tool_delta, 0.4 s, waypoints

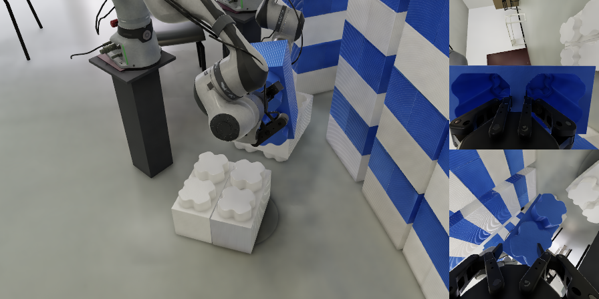R 96 729 1049, 34 37 87, -73 68 -1, 82. L 129 830 1273, -25 7 -97, 20 98 2, 26. Camera 1353, -2 67 75, 100 4 0

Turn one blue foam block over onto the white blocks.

R495498494498485485500 L508488518525495502474
